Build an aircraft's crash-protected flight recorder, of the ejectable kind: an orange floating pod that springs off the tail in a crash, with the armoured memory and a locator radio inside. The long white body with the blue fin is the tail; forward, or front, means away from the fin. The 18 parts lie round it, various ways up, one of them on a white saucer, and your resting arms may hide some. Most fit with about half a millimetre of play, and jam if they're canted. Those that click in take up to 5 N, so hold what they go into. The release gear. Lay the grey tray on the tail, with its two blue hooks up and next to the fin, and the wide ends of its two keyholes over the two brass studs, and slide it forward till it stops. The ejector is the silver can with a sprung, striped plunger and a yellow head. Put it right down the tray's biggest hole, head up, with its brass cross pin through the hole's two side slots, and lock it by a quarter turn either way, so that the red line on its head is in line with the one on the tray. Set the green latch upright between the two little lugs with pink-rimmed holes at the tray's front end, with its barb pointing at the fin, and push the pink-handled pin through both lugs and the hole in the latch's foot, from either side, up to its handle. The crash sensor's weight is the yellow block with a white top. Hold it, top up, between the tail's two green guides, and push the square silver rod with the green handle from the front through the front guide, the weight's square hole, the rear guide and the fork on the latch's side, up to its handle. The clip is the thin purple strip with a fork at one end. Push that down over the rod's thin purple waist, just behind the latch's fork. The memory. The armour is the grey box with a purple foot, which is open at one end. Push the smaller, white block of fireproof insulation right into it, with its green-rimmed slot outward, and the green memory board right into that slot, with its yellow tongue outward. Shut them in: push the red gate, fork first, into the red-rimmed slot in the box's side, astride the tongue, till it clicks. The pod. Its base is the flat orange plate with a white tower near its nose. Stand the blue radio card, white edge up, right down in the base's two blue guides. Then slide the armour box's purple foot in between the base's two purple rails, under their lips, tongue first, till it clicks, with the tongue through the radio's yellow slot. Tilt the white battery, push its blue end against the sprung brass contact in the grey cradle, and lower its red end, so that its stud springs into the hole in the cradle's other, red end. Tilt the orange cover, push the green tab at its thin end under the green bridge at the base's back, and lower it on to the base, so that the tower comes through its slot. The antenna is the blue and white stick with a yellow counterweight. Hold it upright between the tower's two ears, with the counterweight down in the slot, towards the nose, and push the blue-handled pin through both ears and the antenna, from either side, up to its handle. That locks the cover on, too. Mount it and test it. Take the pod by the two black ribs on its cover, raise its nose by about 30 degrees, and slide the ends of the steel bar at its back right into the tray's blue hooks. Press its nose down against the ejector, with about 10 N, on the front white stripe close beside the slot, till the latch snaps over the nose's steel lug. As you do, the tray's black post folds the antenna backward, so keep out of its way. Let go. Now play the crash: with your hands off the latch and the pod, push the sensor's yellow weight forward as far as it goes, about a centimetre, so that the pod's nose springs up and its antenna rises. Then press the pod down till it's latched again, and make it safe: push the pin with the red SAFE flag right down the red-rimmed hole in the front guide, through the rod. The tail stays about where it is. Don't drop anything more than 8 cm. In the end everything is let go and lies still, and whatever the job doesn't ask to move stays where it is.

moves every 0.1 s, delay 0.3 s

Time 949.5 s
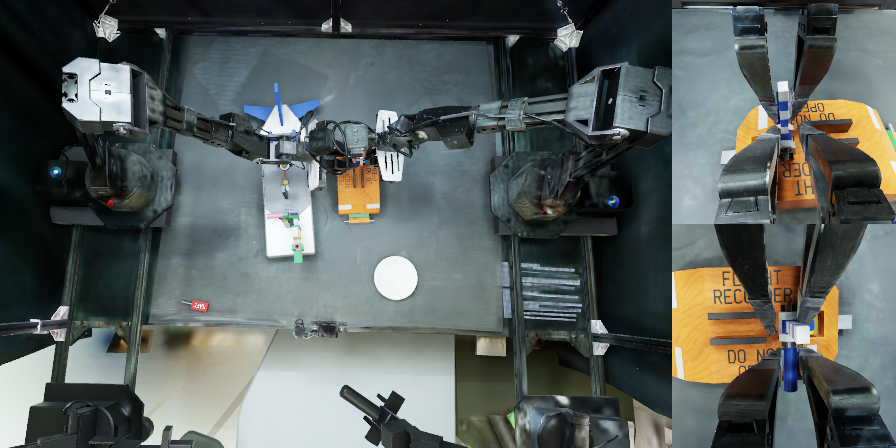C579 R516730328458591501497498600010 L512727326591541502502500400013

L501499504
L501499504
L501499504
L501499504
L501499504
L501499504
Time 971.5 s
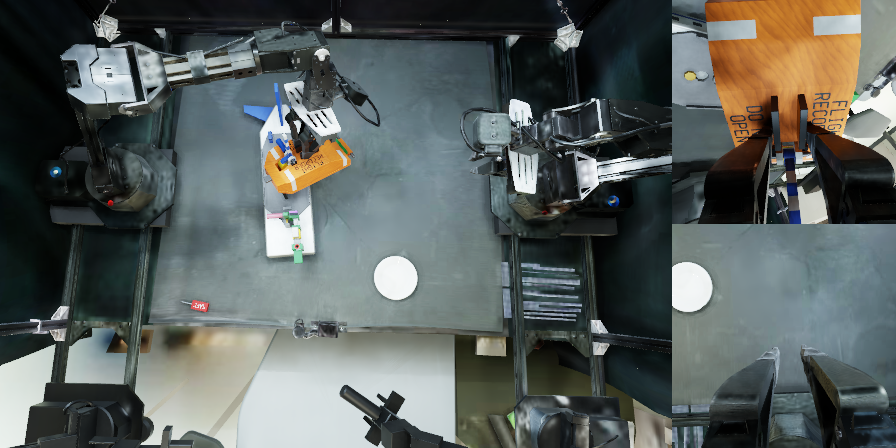C579 R560681309452588501503500600017 L481701322485588454554469422024

L485487502491466513490
L486488501490466513490
L486490501490467514490
L488494501491470513490
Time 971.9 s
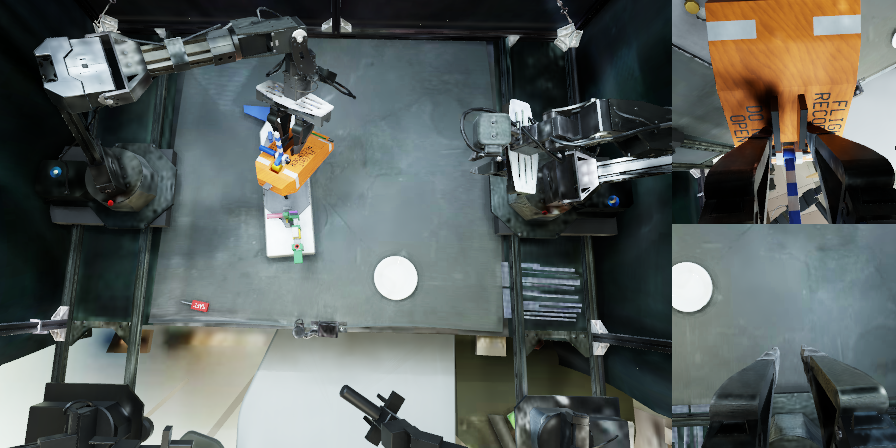C579 R560681309452588501503500600017 L475699322491581442586477455024

L490499501491474513490
L494506501494482508490
L497512501496490503490
L499509501498495500490
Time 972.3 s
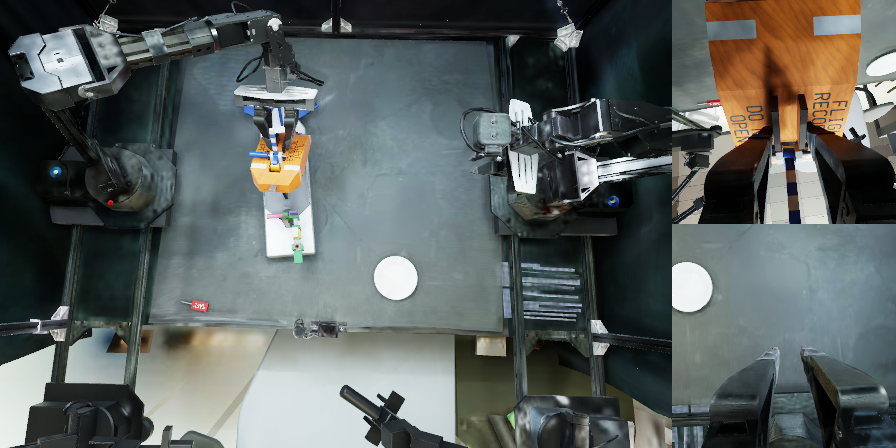C579 R560681309452588501503500600017 L471698323500573432600493493024

L500505501499497500490
L501502501
hold
hold
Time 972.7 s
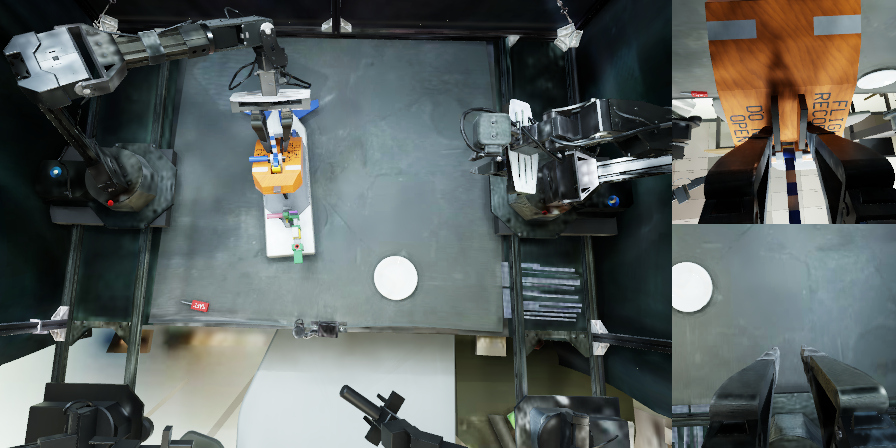C579 R560681309452588501503500600017 L469702323504571430600499504024

hold
L500501501
L500503501
L499507502
L500509502
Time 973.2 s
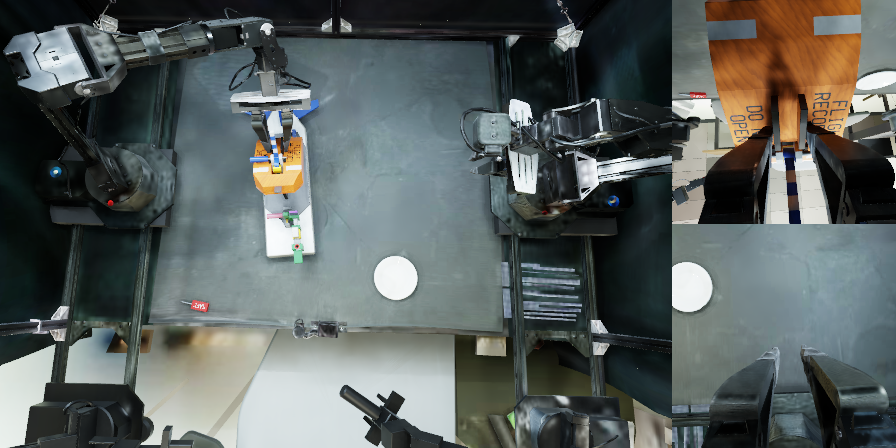C579 R560681309452588501503500600017 L469702323504571430600499505024

L500510502
L500509502
L500509502
L500509503
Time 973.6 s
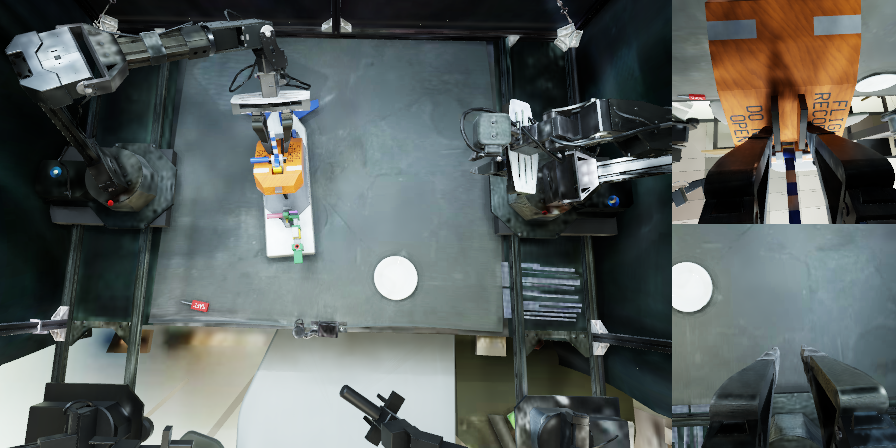C579 R560681309452588501503500600017 L469704323505571430600499505024

L500507502
L499505502
L499503501
L500502502
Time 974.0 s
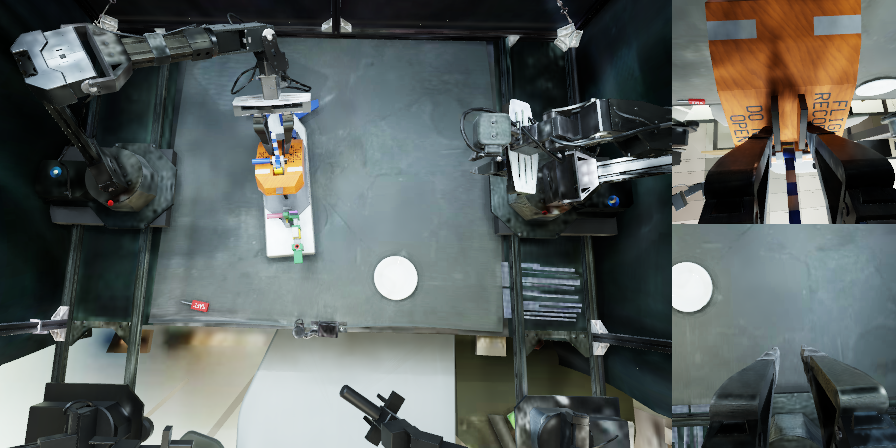C579 R560681309452588501503500600017 L469707323505571430600499505024

L500502501
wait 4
L500500502
L500500504
L499500507
L499500508
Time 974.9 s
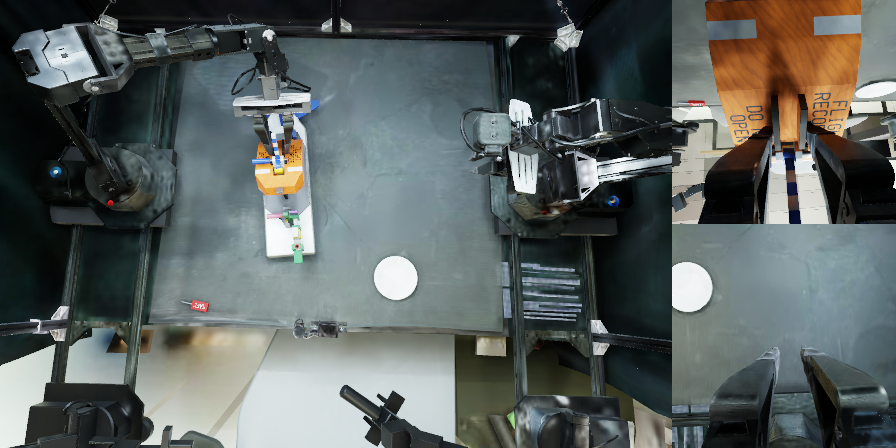C579 R560681309452588501503500600017 L469708324505571430600499506024

L500499509
L501498509
L501498510500499499490
L501499510
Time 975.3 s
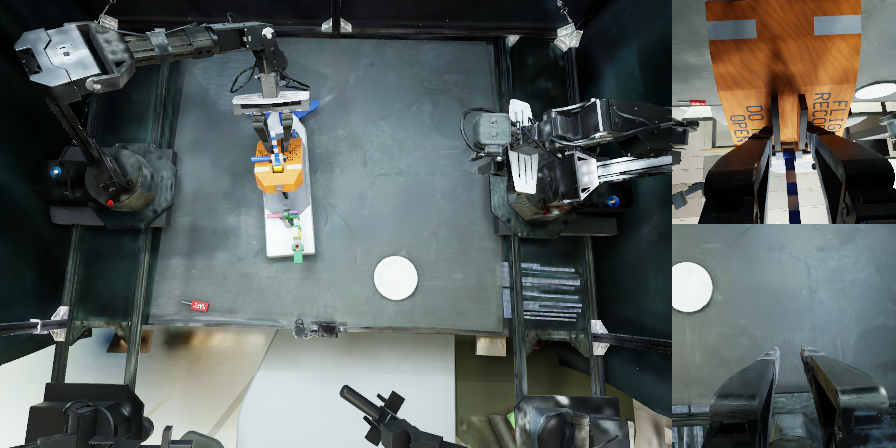C579 R560681309452588501503500600017 L469708325505570429600499506024

L501499511
L501500511
L500500511502499499490
L500500510
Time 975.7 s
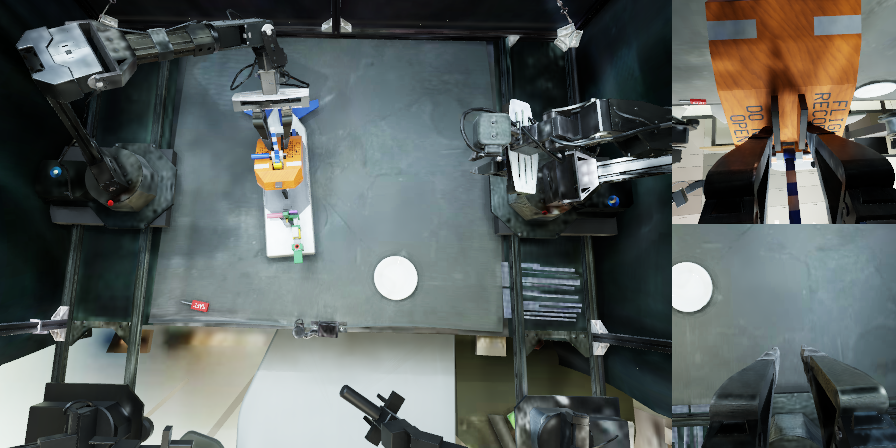C579 R560681309452588501503500600017 L469708327505569428600499506024

L501500508
L501500506
L501500503
L501499500501501500490
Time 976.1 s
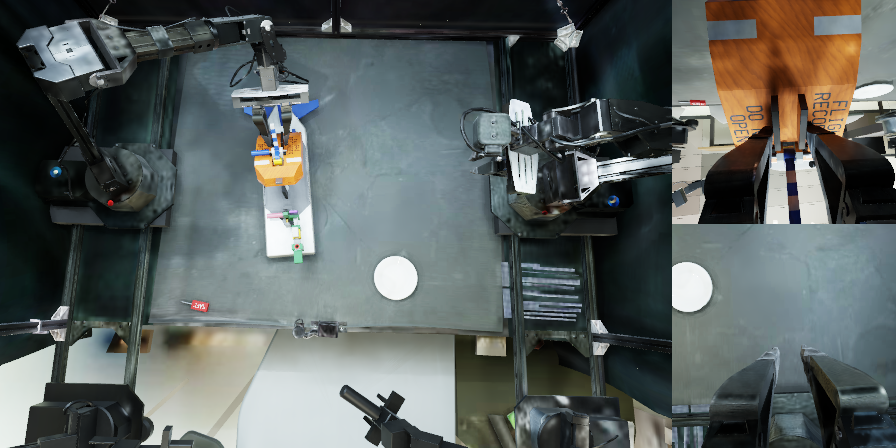C579 R560681309452588501503500600017 L469708329506569428600499507024

L501499499
hold
L502499500
hold
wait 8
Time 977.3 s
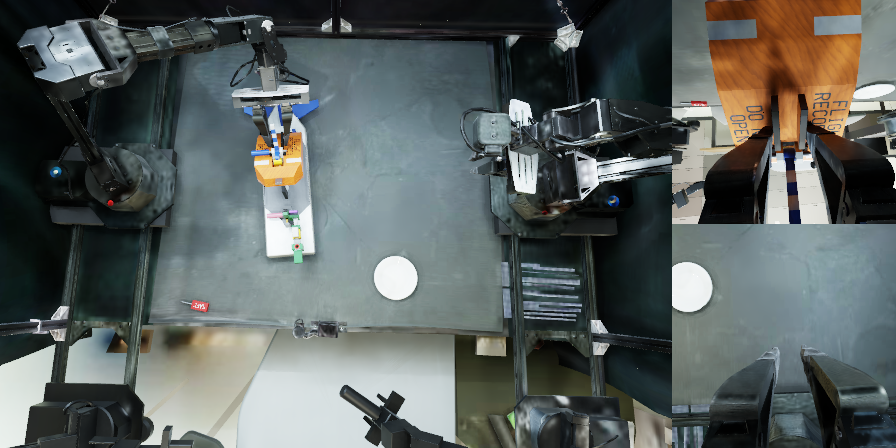C579 R560681309452588501503500600017 L469708328505570429600499506024

hold
L500501499504499500490
L500504498508499500490
L500505496510499500490
L499506496510499500490
L499504498508499499490
L498504498508500499490
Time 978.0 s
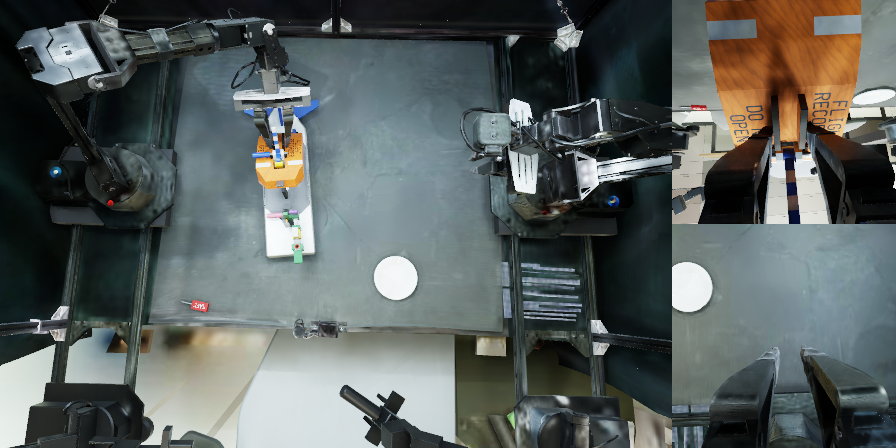C579 R560681309452588501503500600017 L469709328505572431600500506024

L499505498508500500490
L499504499507499500490
L499504498508499499490
L499505498509499499490
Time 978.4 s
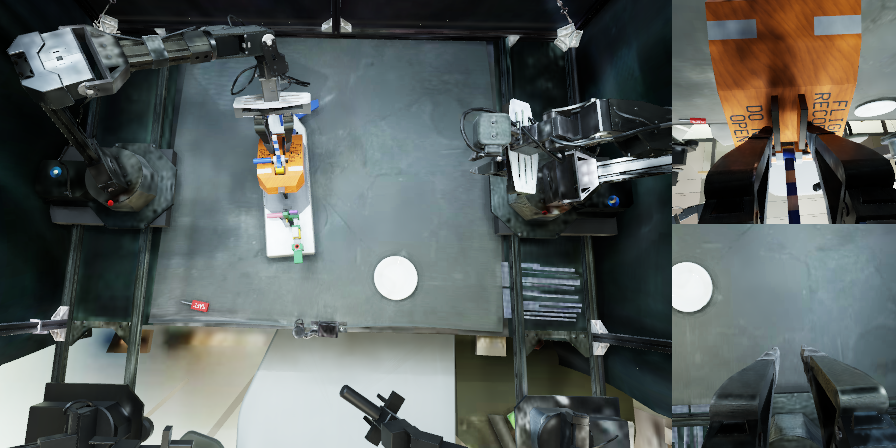C579 R560681309452588501503500600017 L469711325504579439600500506024

L499504499507500499490
L498502498504501499490
L498502497
L498501498
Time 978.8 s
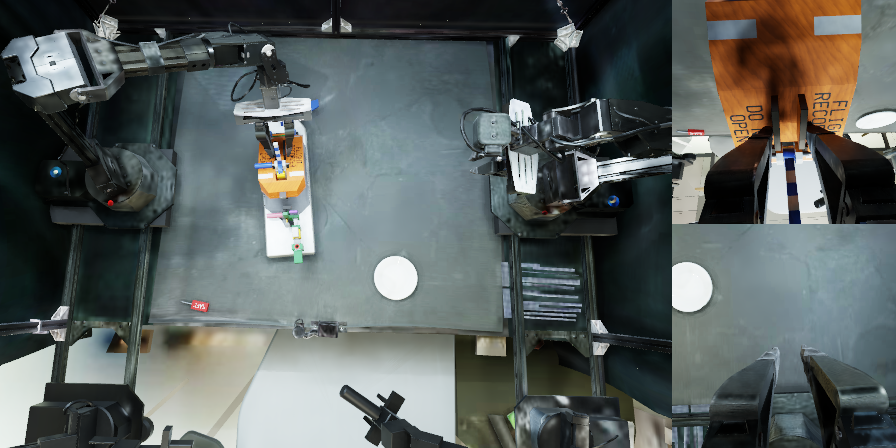C579 R560681309452588501503500600017 L470712324504583445600500507024

L498501498
L498501498
L498501499
L498502499
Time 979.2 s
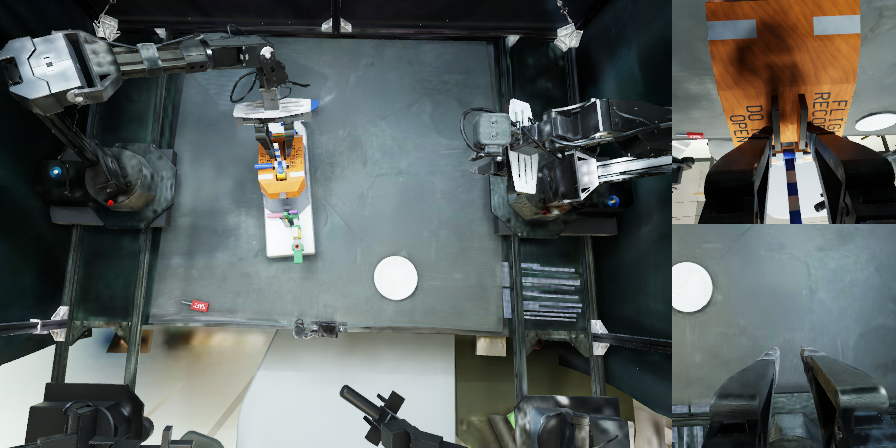C579 R560681309452588501503500600017 L470712324505584446600499507024

L498502499
L498502499
L498502499
L498502499
L498502499
L498501499
L498501499
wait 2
R495501504498504500500 L499501499
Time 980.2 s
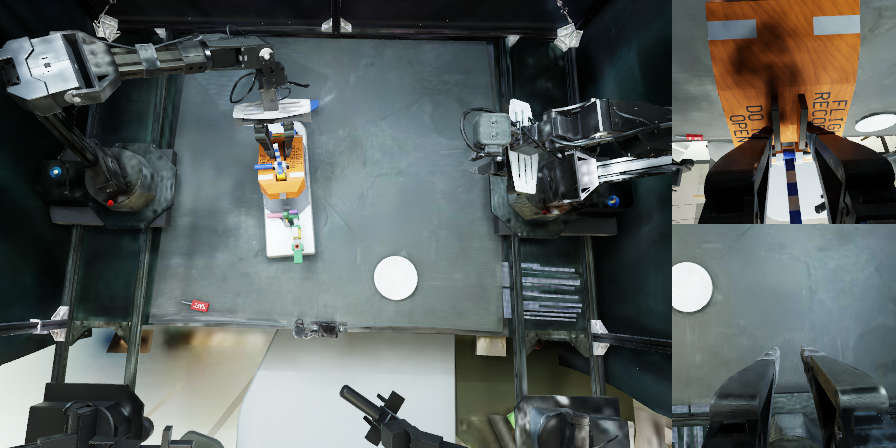C579 R560681309452588501503500600017 L469712324505585447600498507024

R489503508497507500500
R473506519491517501500
R459508527487524501500
R447511535482530502500
R441513536479530503500
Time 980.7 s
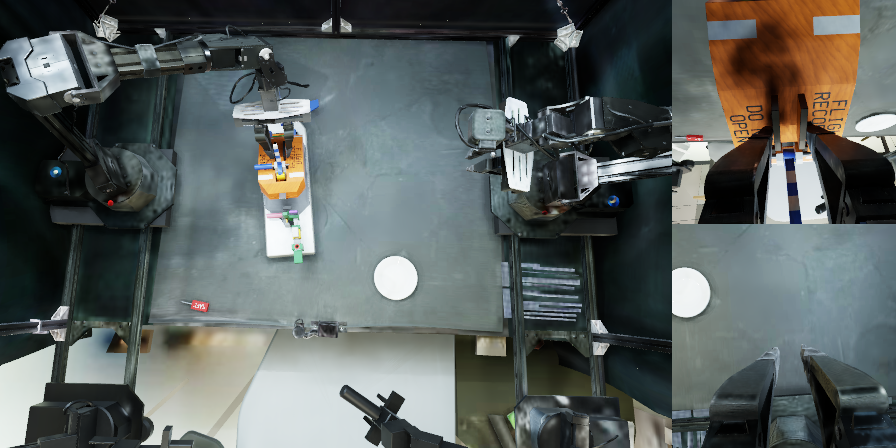C579 R558682311453588501508503600017 L469712324505585447600498507024

R438515535477530505506
R436516534476529506506
R437517532475528506510
R438517531474528506507
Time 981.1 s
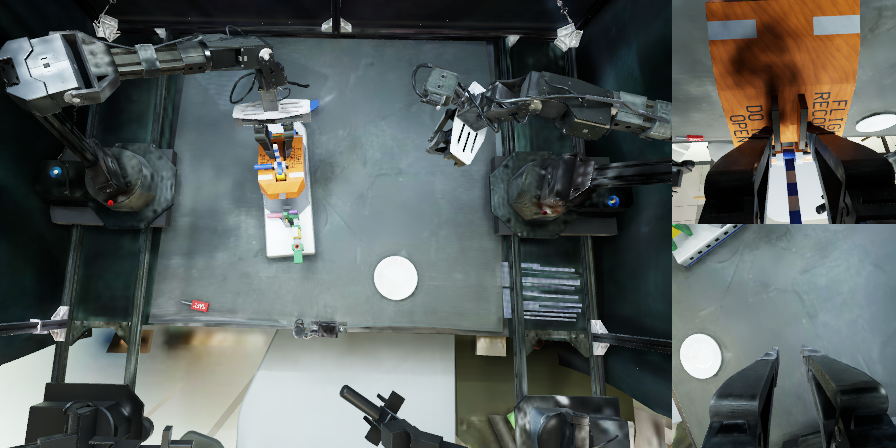C579 R540688322452588499542524588018 L469712324505585447600498507024

R442518529474528506510
R445519527474527507507
R450518523474527507510
R454517521474527506507
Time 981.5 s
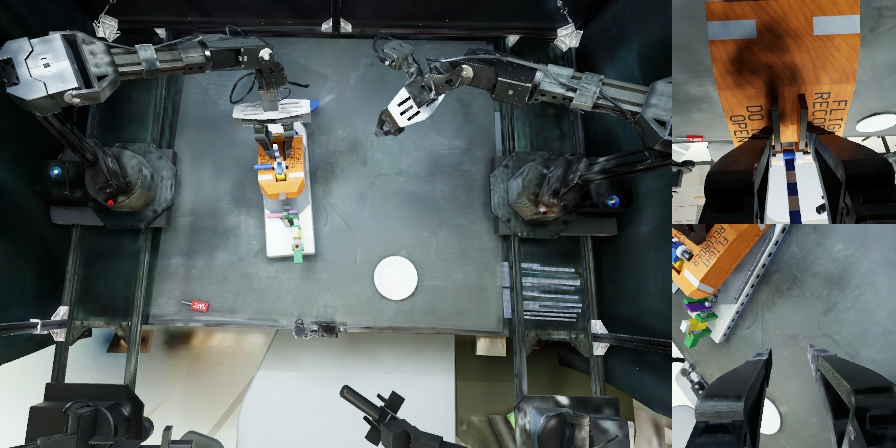C579 R518696333446583490566550556030 L469712324505585447600498507024

R459516516474527506507
R463515513474527505500
R468514509474527505500
R471512506474527505500
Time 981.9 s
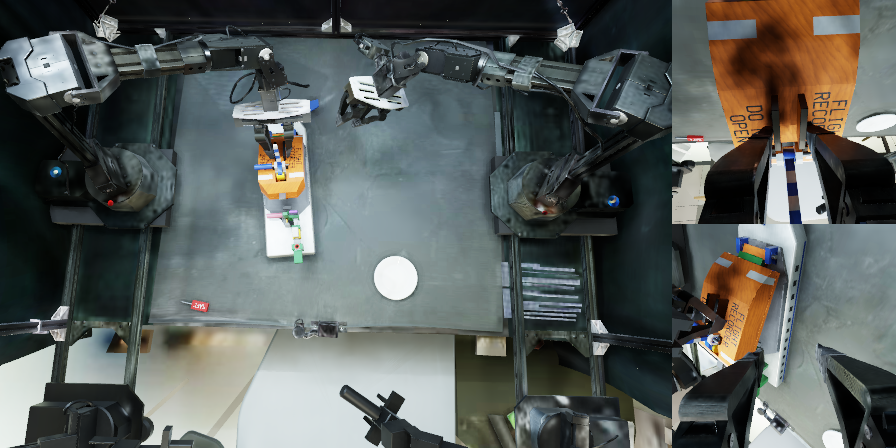C579 R503705340438577484575564518040 L469712324505585447600498507024

R475509501475527504500
R477508497475527503500
R482506491477525502500
R488506487479524501500
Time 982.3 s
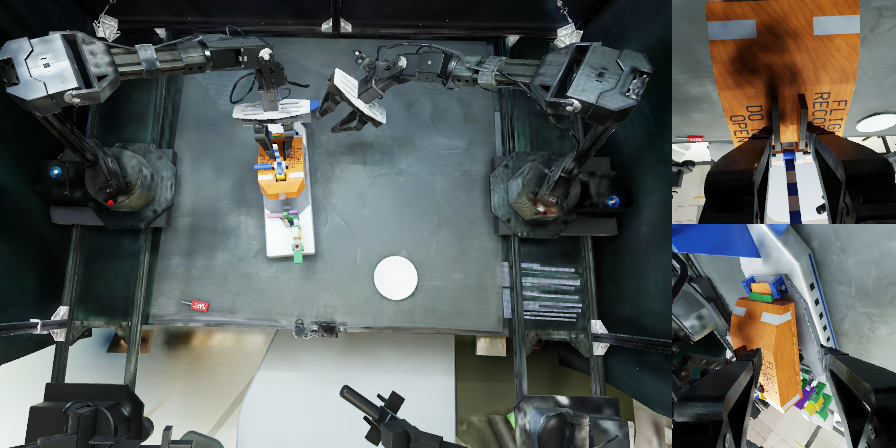C579 R491715344429568483569563465044 L469712324505585447600498507024

R495503489486516501500
R500501491491509500500
R502497494496504501500
R502495495
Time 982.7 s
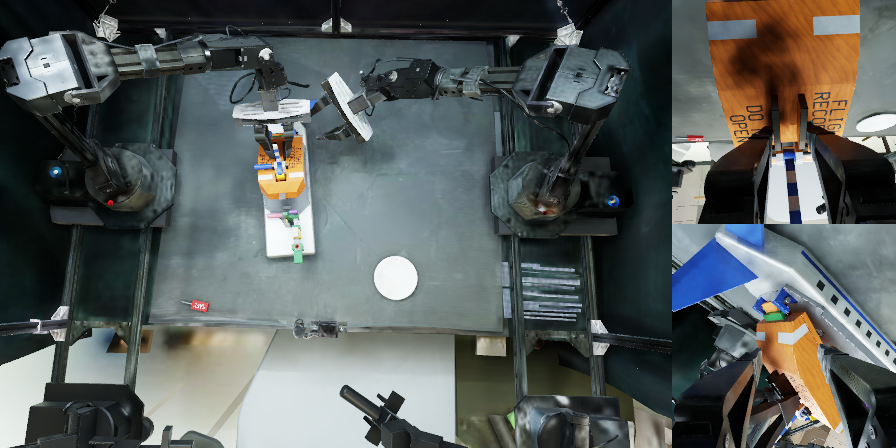C579 R484719343423563489551550430044 L469712324505585447600498506024

R502494494
R502494494
R502493494
R502494494
